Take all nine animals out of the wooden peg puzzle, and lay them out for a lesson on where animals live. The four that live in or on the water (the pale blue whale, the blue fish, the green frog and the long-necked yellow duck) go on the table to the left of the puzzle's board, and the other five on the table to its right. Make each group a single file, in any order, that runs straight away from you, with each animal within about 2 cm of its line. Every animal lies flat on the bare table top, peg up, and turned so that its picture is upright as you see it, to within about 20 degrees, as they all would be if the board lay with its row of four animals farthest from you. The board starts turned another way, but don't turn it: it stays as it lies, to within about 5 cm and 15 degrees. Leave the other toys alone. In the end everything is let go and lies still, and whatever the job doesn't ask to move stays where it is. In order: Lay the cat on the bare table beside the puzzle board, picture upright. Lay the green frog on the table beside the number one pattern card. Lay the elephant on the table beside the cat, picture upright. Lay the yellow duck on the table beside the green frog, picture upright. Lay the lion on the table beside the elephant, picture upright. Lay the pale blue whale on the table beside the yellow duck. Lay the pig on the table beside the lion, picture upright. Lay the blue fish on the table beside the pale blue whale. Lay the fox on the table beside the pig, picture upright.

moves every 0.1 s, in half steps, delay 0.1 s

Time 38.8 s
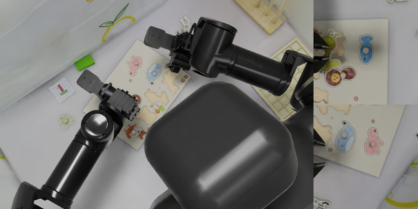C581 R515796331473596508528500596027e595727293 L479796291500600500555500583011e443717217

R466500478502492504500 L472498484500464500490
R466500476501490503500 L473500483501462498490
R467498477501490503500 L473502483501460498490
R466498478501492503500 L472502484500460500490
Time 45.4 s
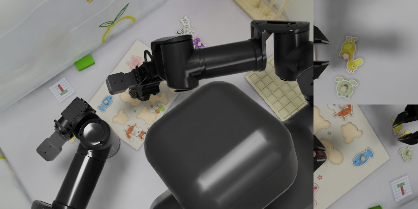C581 R487797307465593487466500594011e582717315 L451798281497600496429500570026e450722210

R541498514500460500490 L529498526495536504500e475480536
R543498518503460499490 L526496526497536505500e472478539
R541500517503460499490 L519492529499538509500
R542500515501462498490 L525494528497536508500
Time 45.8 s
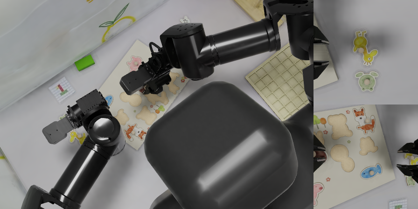C581 R495796310469592477440500580011e588708324 L457797286493600495449501586026e447719216

R543500518501462498490 L528496527498536506500
R543500518503460499490 L525496528498536506500
R544502516503460499490 L524498525497536508500e485478538
R542502515501462498490 L525498528498536506500e485476542
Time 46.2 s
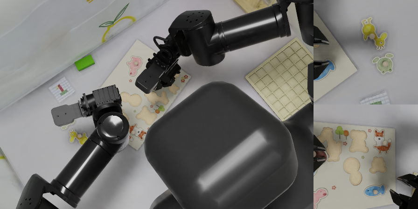C581 R503796312477593470420499559011e591702329 L464796291488599496473501596026e445717221

R542502515501462498490 L522496528500538507500
R541502517501462498490 L522496528500536507500
R544502516501462498490 L525498528500536507500
R543502518501462498490 L525496528502536508500
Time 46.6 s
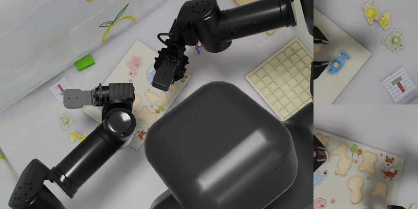C581 R512796315486593465406499534011e592698332 L470796296483598499499501600026e444714228

R543502518501462498490 L525498528502536508500e495480537
R541502517500460500490 L525498528500536507500e496476540
R542502515500460500490 L522496528502536508500
R541504517501462498490 L525498528503536507500
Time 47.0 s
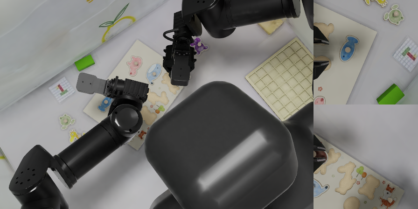C581 R520796318497593462400499506011e591695334 L476795301479598505525500597026e444711234

R539504513501462498490 L525500528503536507500
R539504513501462498490e487502501 L524498530503534507500
R541504514501460498490e486502500 L525498528503534507500
R539504513500462500490 L525500528504536505500
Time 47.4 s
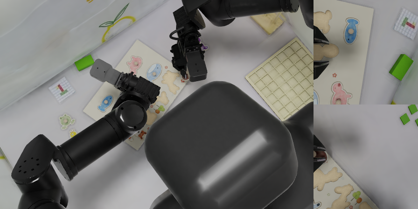C581 R529796321508593464403500477011e589694335 L482795307477596513549500587026e445708240

R538504515500462500490 L522500528504536505500
R538506515500460500490 L522500528503536507500
R538506515500460500490 L524500530506536506500
R538508515501462498490 L525500528506536506500
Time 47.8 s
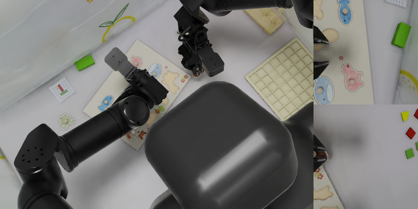C581 R538797324518593467413499451011e585693336 L488795312479595522571500571026e446705245

R538508515501462498490 L523502527504534505500
R536510511500460500490 L524500530505534503500
R535510513500460500490 L522502528506534506500
R533510512501460498490 L522502526504532505500e511500509
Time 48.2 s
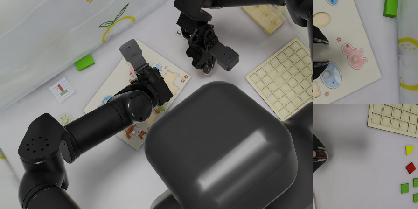C581 R546799327526593474431499428011e581693337 L494796317483594530586500550026e448703249

R530512509501460498490 L521502523505530503500e510504504
R523512505498460499490 L516504520503514499500
R517510504498462499490 L515504514
R507506500500476500490 L508502510
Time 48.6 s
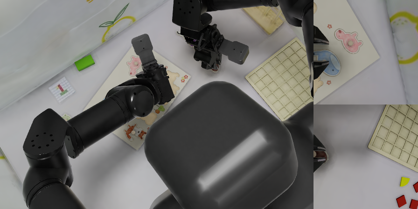C581 R552802329533593482454500411011e578693337 L498796322486593535593500536026e450703251

R506506499500486500490 L507504507
R509510501500488500490 L507504507e513516494
R507512500500488500490 L510504506e514518493
R507512497500488500490 L510504506
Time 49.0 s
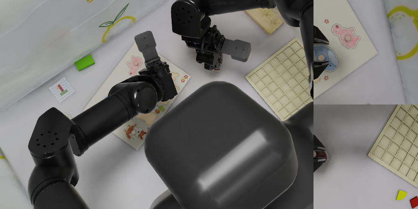C581 R553803330534593486463500407011e576693336 L500796324487593535594500535026e453704252

R509510496498488499490 L509504508
R509512496498490499490 L507504507
R507508497500494500490 L503504502
R503504495
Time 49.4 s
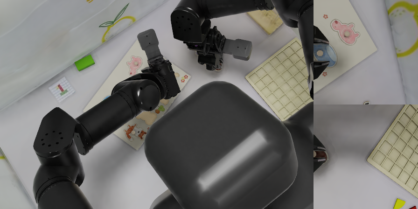C581 R554805331535593488470500405011e575693336 L502797325486593535593500536026e455705252

R502502497e492494502 Le503508492
R504502498e492494502 Le503508492
hold
hold
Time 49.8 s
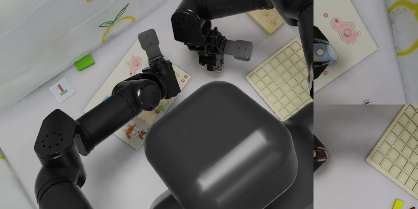C581 R555805330535593489470500405011e575693336 L503797325487593535593500536026e455706252

hold
hold
hold
hold
hold
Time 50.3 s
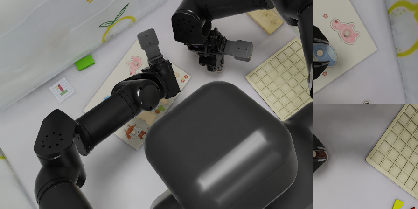C581 R555805330535593489470500405011e575693336 L502797325487593535593500536026e455706252

R497504501 L500516500
R497508501498498499490 L500532500
R502510501 L504536498
R504508500 L504532498
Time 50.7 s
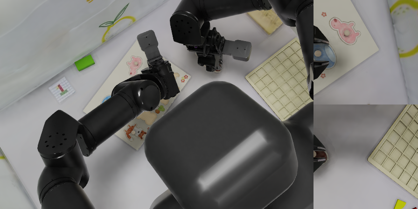C581 R554806330535593488471499404011e574693336 L502801325487593535593500536026e457707252

R506506499 L503524499e518520490
R503506499 L503518499e515518488
R503504499501500498517 L505510496498498499473
R503502499501500498517 L504502500500500500473
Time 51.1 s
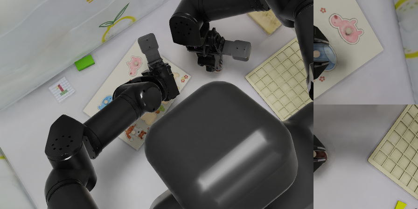C581 R554807330535593489471499404012e573693336 L502805325486593535593501536021e460710250

R504500498500502500514 L503498502500502500484
R503500499500502500505 L502500501500500500489
R503496499e497490505 L502494501501500498489
R500490500 L502488501501500498489
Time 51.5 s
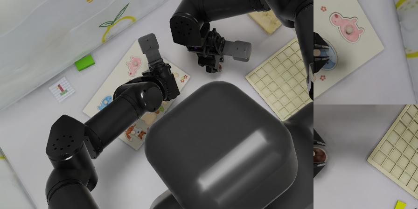C581 R555807330535593488470499404026e573693336 L502805325486593535593501536011e460710250

R500476504 L502476501e492504490
R500470504 L502468504e490504489
R500464504 L504464500
R498460503 L504462500
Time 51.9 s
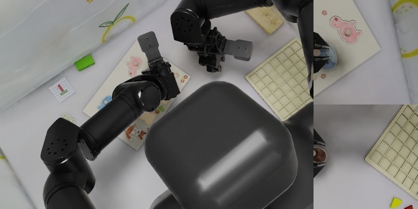C581 R555803330536593489471500404027e574690338 L502801325486593535593501536011e458711249

R498474503 L502474504
R498490503 L501490503
hold
hold
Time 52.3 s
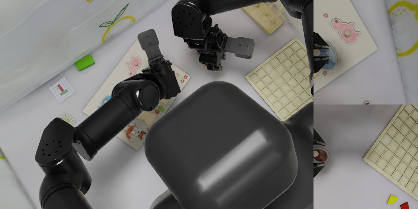C581 R555799330535593489471499404027e576688339 L502797325486593535593500536011e456710248

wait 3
R493498500500510500500 L496498495500514500490
R487498499500522500500 L491498487500526500490
R479498503502530501500 L481496481501532503490
R477500502501534503500 L480496475499536502490
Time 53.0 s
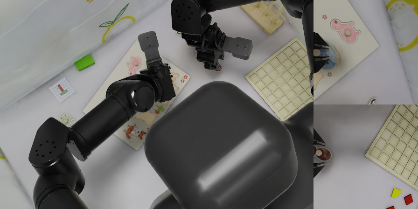C581 R552798330534593485461499408027e576688339 L501797323491593536597500524011e452708248

R477500502502536504500 L478496474500538500490
R477500502502534501500 L477496476502538501490e460480484
R477500499502534501500 L478496474502538501490e466482483
R476500501502534501500 L481496474500536500490
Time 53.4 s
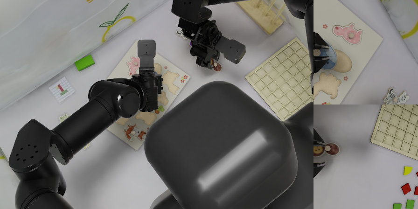C581 R547797330528594478439499421027e578688339 L497796317501593537600500496011e444702246

R478500500502534501500 L478496474500538500490
R476502501502534501500 L478496474500538500490
R477502499502534501500 L477496473499536502490
R477502499502534501500 L480498473501538503490
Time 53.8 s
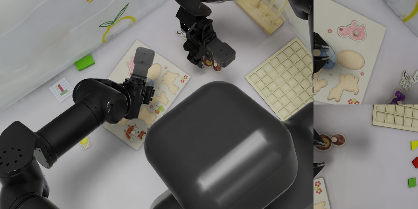C581 R541797330520594473421499438027e581689339 L493796312512593535595500468011e437697244

R478500498502534501500 L480498473502538501490e474478488
R478500498502534501500 L478498472500538500490e475478487
R478502498502534501500 L478498472499536502490
R475502498500534500500 L478498472499536502490
